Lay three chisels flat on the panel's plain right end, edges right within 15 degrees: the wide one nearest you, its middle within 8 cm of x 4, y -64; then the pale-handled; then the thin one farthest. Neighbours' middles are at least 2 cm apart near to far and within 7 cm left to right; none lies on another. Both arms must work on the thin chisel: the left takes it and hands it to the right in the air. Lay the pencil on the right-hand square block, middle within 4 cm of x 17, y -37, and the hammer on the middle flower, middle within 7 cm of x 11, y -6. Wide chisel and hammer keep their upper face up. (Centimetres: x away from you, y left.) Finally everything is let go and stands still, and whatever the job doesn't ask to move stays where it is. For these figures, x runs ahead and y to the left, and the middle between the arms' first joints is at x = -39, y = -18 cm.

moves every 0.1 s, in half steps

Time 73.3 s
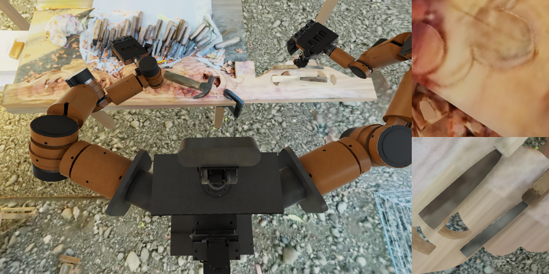C572 R610738431500600500504500400046e656636359 L401764447490599503405490529125e384716358

L499500494500494500500
hold
hold
hold
hold
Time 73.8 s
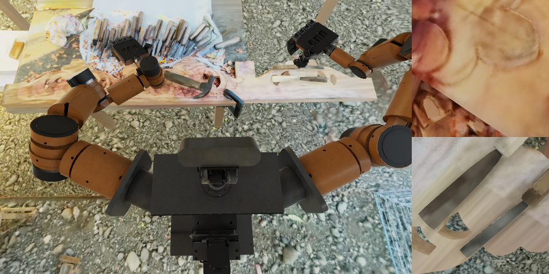C572 R610738431500600500504500400046e656636359 L401764446490599503404490527125e386716358

hold
hold
hold
L500500498500496500500
L499500496500492500500
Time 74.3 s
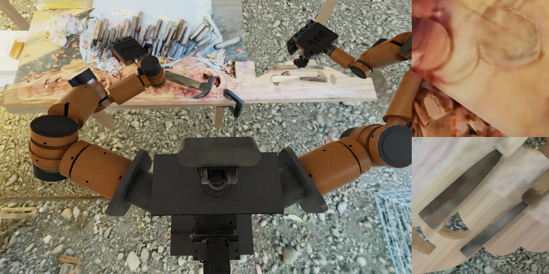C572 R610738431500600500504500400046e656636359 L401764446490599503404489525125e387716358

L499500494500490500500
L499500494500490500500
hold
hold
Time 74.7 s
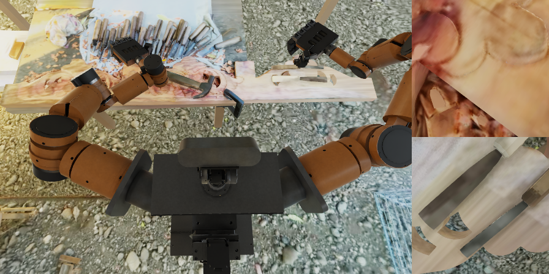C572 R610738431500600500504500400046e656636359 L401764445490599502403490520125e391715358

hold
hold
L499500496500496500500
L499500494500492500500
L499500496500490500500
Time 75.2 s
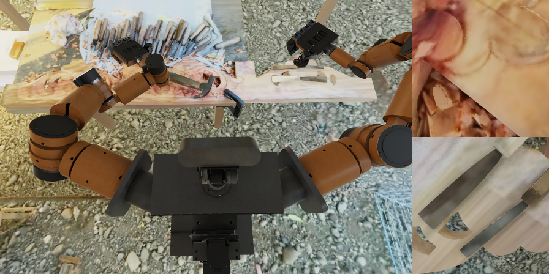C572 R610738431500600500504500400046e656636359 L401764445490599502402489516125e393715358

L499500496500490500500
hold
hold
hold
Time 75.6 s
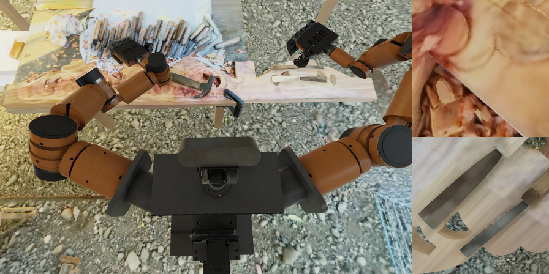C572 R610738431500600500504500400046e656636359 L401764444490599502401490513125e396714357

hold
hold
L500498498
L500496500
hold
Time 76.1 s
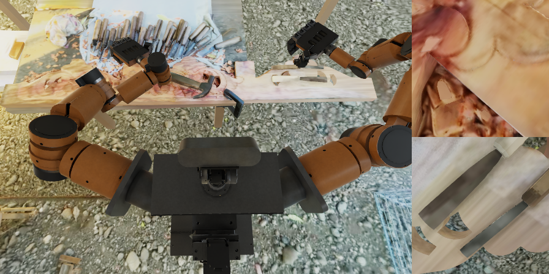C572 R610738431500600500504500400046e656636359 L401764444490599502401489512125e396714358

L500492500
L500488502
L501478504
L503470506500504500500
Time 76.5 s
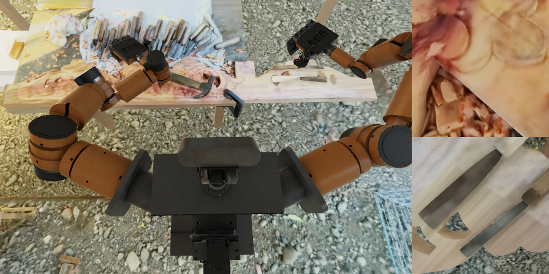C572 R610738431500600500504500400046e656636359 L401760445490599501401489513125e394713359

L510456511500512500460
L516444514500520500460
L539466514502542500460
L559492513502562500460
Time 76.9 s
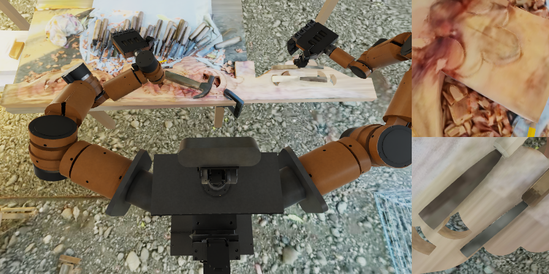C572 R610738431500600500504500400046e656636359 L409752448491599505408490539045e381710361

L558502507500566502479
L558504505500568500476
L549506500500564498500
L536508496500558498500
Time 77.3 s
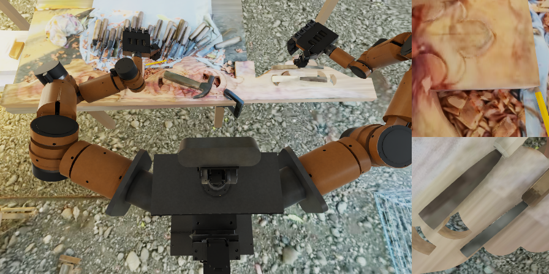C572 R610738431500600500504500400046e656636359 L422753449496600509440491579022e358705359

L534508495500558498500
L531508493500560498500e425446486
L527512494500556498500e443456485
L524510496502550498500
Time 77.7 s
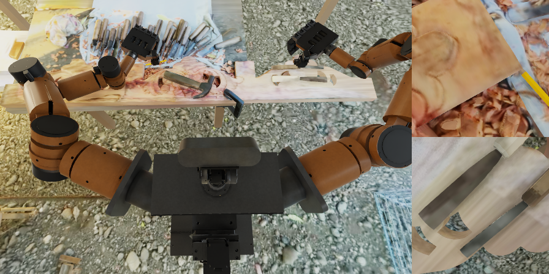C572 R610738431500600500504500400046e656636359 L430755447503600509476492597022e344697356

L512520498500526500500
L502530502
L506516499
L500504498
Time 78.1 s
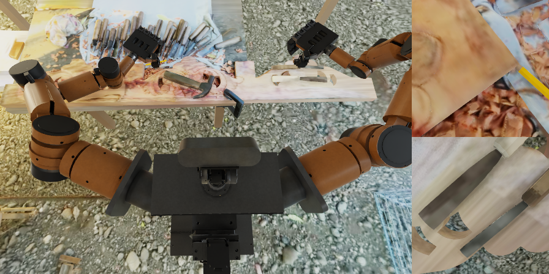C572 R610738431500600500504500400046e656636359 L433759447504600508488492599022e343699355

hold
hold
hold
L504512497
L505524493
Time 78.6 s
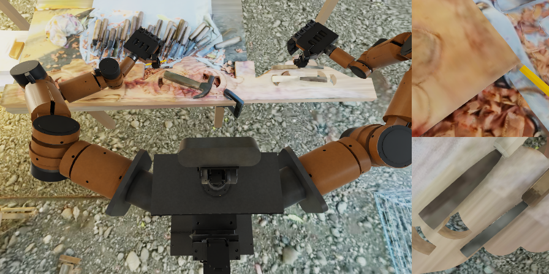C572 R610738431500600500504500400046e656636359 L433760447504600508488492599022e343700355

L501528494
L499528496
L500524498
L500520500
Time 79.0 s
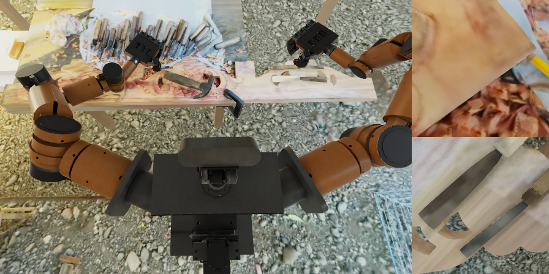C572 R610738431500600500504500400046e656636359 L433766446504600508488492599022e344704354

L500516500
L500512498
L500506502500502500489
L499500506500502500489
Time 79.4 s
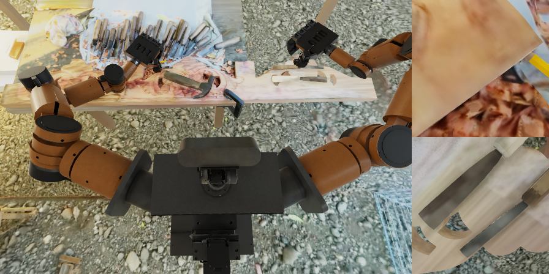C572 R610738431500600500504500400046e656636359 L433768446504600508489492599011e345706353

L499498504
hold
L500492502
L499486504
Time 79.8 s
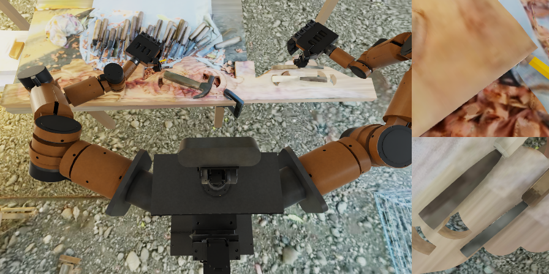C572 R610738431500600500504500400046e656636359 L433767447504600508489492599010e345705353

L501478506
L503474506501498504500
L505476505501498506500
L509480505501500504500
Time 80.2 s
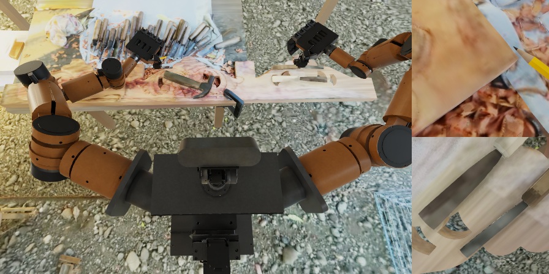C572 R610738431500600500504500400046e656636359 L434762448501600509488492599010e345701356

L505490503
hold
hold
hold
L508490499
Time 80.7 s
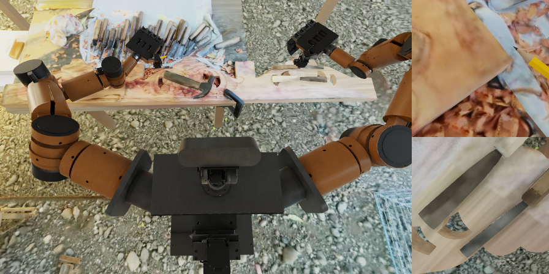C572 R610738431500600500504500400046e656636359 L434761448500600509488491599010e346699357

L518480497
L542458495
L562440492
L589442484500504500500
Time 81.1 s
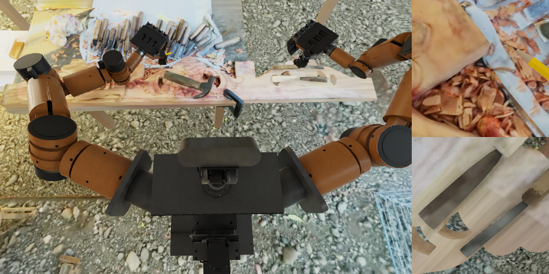C572 R610738431500600500504500400046e656636359 L445752447499600509489491599010e351695360

L608450477500508500500
L619468471498510498500
L620490467498512498500
L622496464498514498500e578534508
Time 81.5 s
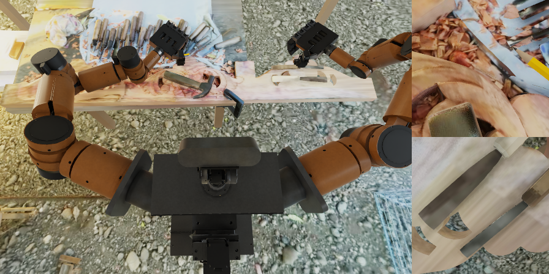C572 R610738431500600500504500400046e656636359 L470747440500600508497492600010e367695365

L620496465496512501500e582534503
L624496464496512499500
L622494464496512499500
L616496465496510499500
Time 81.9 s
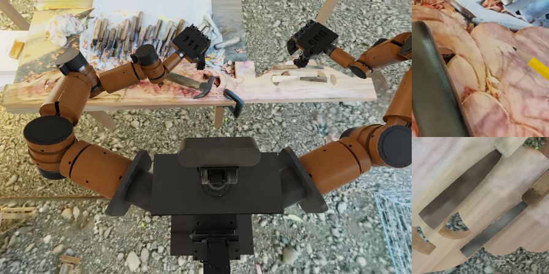C572 R610738431500600500504500400046e656636359 L496746433500600504505496600010e386699365

L616500463498508500500e596522481
L609504462500506500500e597532470
L603508461
L597510462
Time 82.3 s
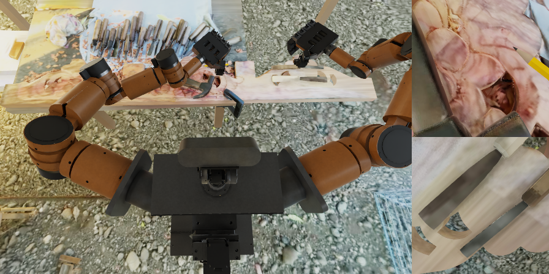C572 R610738431500600500504500400046e656636359 L517747427500600504509496600010e405703360

L597510460
L570524471
L543538479
L517542491e527532467
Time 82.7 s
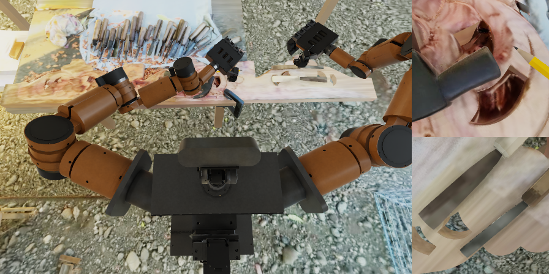C572 R610738431500600500504500400046e656636359 L532752421500600505509495599010e421705351

L504538497e512532474
L500532498
L500524498
L500512500
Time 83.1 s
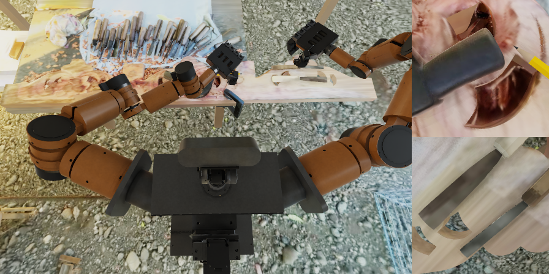C572 R610738431500600500504500400046e656636359 L532759420500600504509496599010e424710347

hold
hold
hold
L500498500498500500510
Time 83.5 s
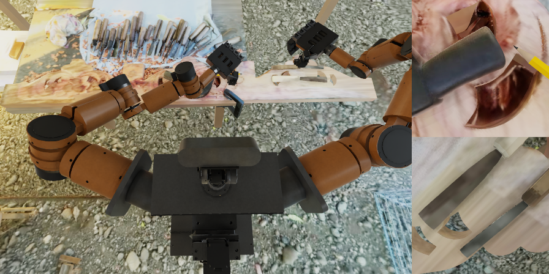C572 R610738431500600500504500400046e656636359 L532759420500600504509496600014e424710347

L500496500498500500510
L498488500500500500505
L500482498
L498476498
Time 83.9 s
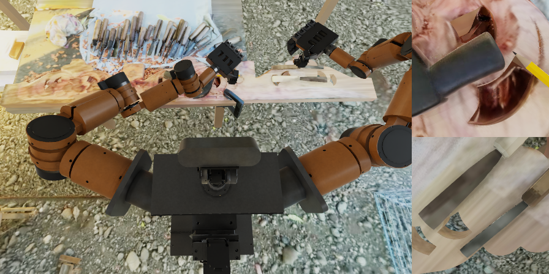C572 R610738431500600500504500400046e656636359 L532757420500600503509497600023e423709348

L496472501
R488500498500500500476 L490448502
R473502496500500500476 L482422503
R441506495502500502500 L441432509502496498500e433498539
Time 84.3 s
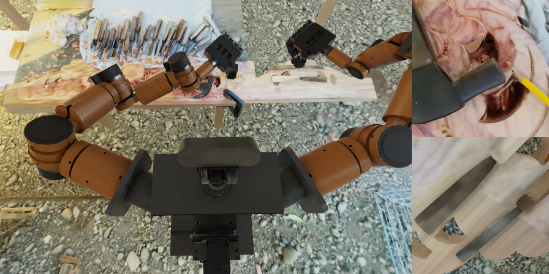C572 R605739430500600501504501400022e654636360 L528744421501600504508496600023e415705355

R414508491 L403450513502492498500e405520537
R391512487501500504500 L387478516498490498500
R376514487 L383490517500490498500
R374516484501498504500 L379494517500490500500
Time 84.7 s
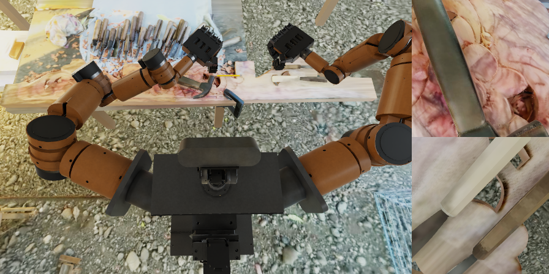C572 R581741429498600502504503400022e641639366 L503738424502600504501496600023e393708361

R372514484503498504500 L379494517500490500500
R372516482503500504500 L378492519500490498500
R372514482e426536516 L375494518500490498500
R374516484501498504500 L377494516500488500500
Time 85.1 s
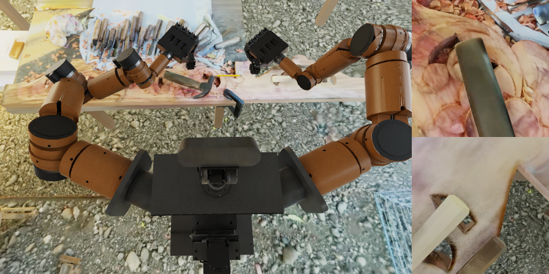C572 R554744426496600505503505400022e624646369 L477736427504600504493496600023e370706362

R372514484503500506500 L379494517500488500500
R386512486 L395494515500492500500
R400510485 L407496513500492500500
R432508491500498502500 L436496508e450460494
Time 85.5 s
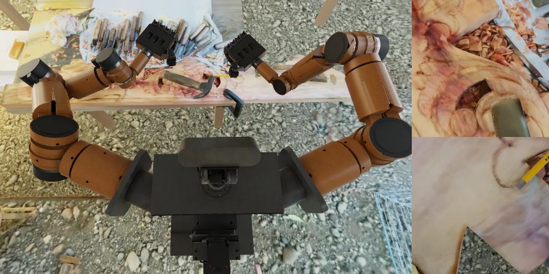C572 R533746424494600506503506400022e609652369 L457734430505600505486496599023e353701360

R458506492 L460500506498496502500e469462499
R482502499 L482498503
R496500499
hold
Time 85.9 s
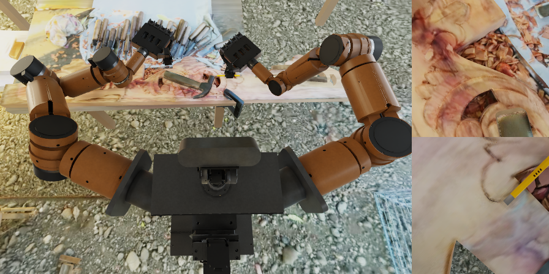C572 R527747423493600506504506400022e606654369 L452734431505600505485496599023e350696360

hold
hold
hold
hold
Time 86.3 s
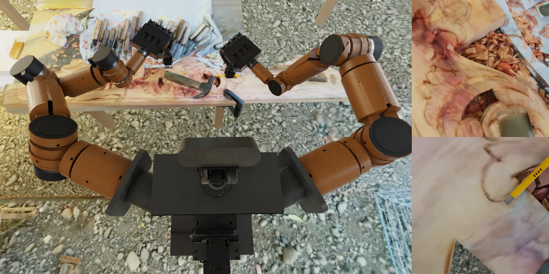C572 R527747423493600506504506400022e606654369 L452734431505600505485496599023e350696360

R512508496502500502500
R523514492505500503500
R539530488505500505500
R550540484505500507500
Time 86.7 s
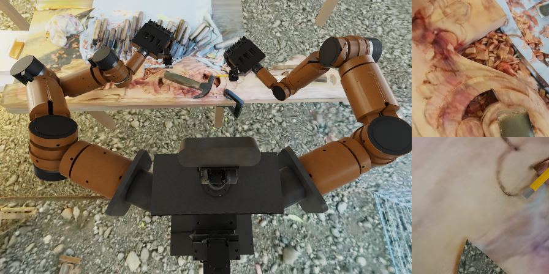C572 R533751421489599510504510401022e608659370 L452734431504600504485496599023e350696360

R533540491
R510536498
R500518498
R500506498
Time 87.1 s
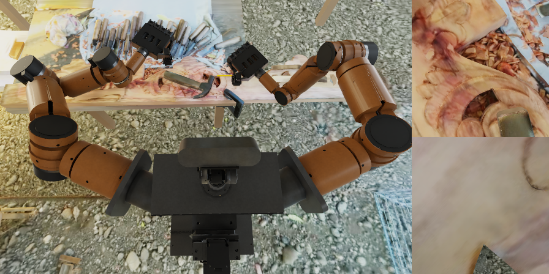C572 R536756420489599510503511401022e609665371 L452734431504600504485496599023e350696360

hold
hold
R500504502
R501510504
R500512502
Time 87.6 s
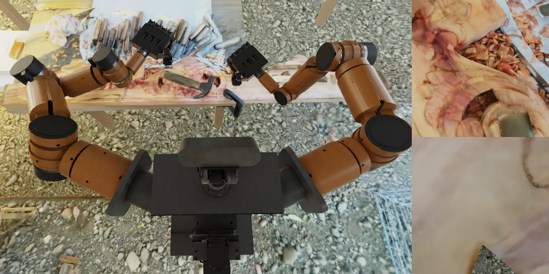C572 R536758421489599510503511401022e608666372 L452734431504600504485496599023e350696360

R500514500
R500510502
R500504502
R499504504500500500487
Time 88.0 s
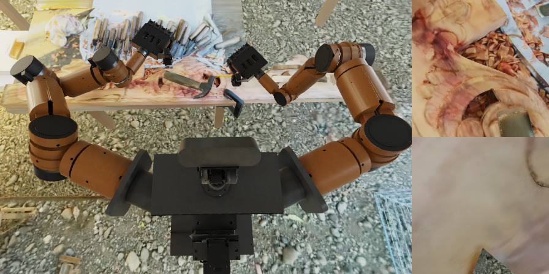C572 R536759421489599510503511401014e608667372 L452734431504600504485496599023e350696360

R499506506500500500487
R507504503
R512502502
R526500508
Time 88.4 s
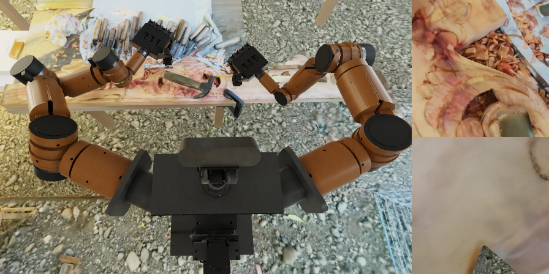C572 R538760422488599510503511401007e609668372 L452734431504600504485496599023e350696360

R538500510500502500500
R546500511
R551500512500504500500
R551500514
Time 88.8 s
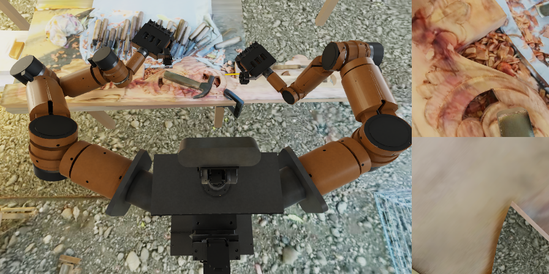C572 R547760424488599511501511401007e614667373 L452734431504600504485496599023e350696360

R551500512500502500500
R549500513502504500500
R542500511
R530502507
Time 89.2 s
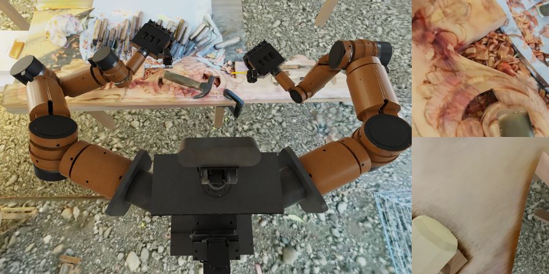C572 R557760427488599511500511401007e620666374 L452734431504600504485496599023e350696360

R519502505
R509500503
hold
hold
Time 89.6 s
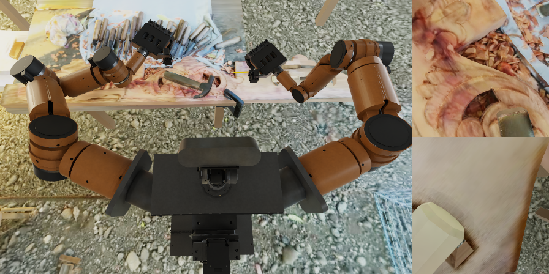C572 R559760427489599511500512401007e621666374 L452734431504600504485496599023e350696360

hold
R500498500
R500496500
R500494500500502500514
R500492500500502500514
R500476500500500500513
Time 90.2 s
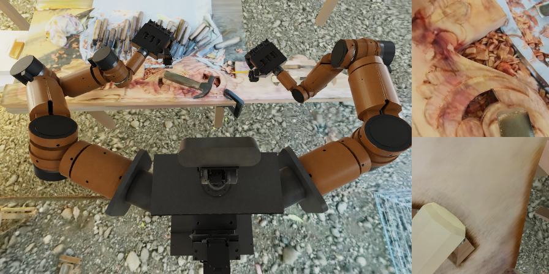C572 R559758427489599511499511401025e621664374 L452734431504600504485496599023e350696360

R500462500500500500509
R495464505495500497532
R493474505491502493529
R482458517482506489540
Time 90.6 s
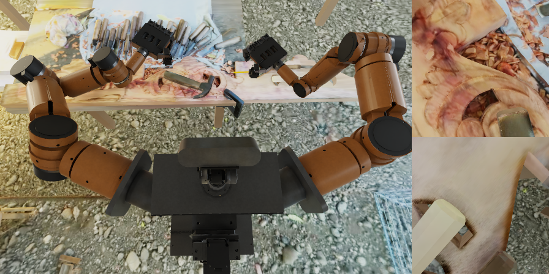C572 R558752428494600505498505400072e622654372 L452734431504600504485496599023e350696360

R472444527475510482540
R452456564477508483537
R436484595477506485522
R442500594484506486505
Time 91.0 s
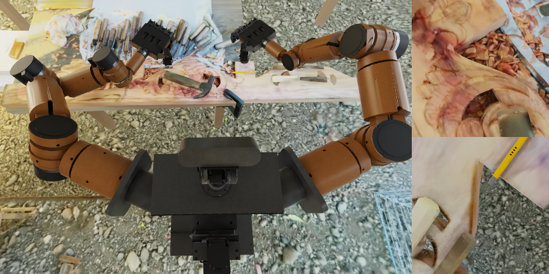C572 R548746443507599486490486401121e616645368 L452734431504600504485496599023e350696360

R444508582486506490500
R455528562491504493500
R457534547
R470530529
